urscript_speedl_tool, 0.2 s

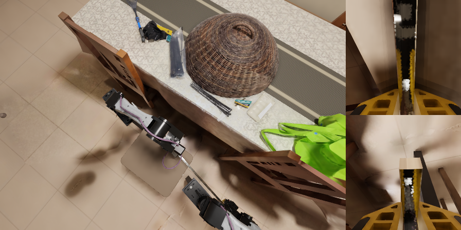R 307 1099 -289, -14 98 15, -74 0 -67, 13. L -27 1106 78, -2 100 2, -74 0 -67, 13. Camera 809, 0 97 24, 100 0 0

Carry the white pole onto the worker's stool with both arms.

speedl(in_tool([-0.008, 0.001, 0.000, 0.00, 0.00, 0.00]), a=5) # right
rq_move(238) # right
speedl(in_tool([0.003, 0.002, 0.001, 0.00, 0.00, 0.00]), a=5) # left
rq_move(240) # left
